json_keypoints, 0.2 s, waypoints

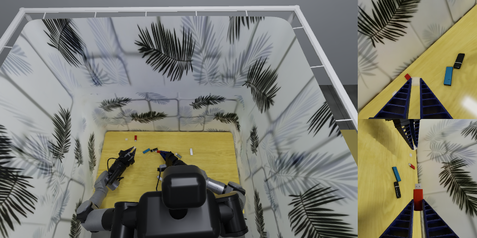R 428 90 119, 65 69 -30, 49 -8 87, 18. L 484 279 95, 83 -49 -26, -55 -68 -48, 17. Camera -82 0 1422, 51 -4 -86, -7 -100 0
{"right": {"points": [349.6, 6.9, 155.5, 419.0, 91.6, 102.9, 437.3, 88.6, 135.5]}, "left": {"points": [384.7, 338.5, 125.8, 474.2, 266.7, 86.0, 494.7, 292.0, 104.0]}}

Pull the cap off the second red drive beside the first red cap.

{"right": {"points": [349.7, 6.9, 155.6, 423.3, 90.9, 110.7, 433.1, 89.3, 128.1]}, "left": {"points": [391.8, 346.4, 119.6, 495.2, 301.5, 77.1, 503.2, 318.9, 82.9]}}
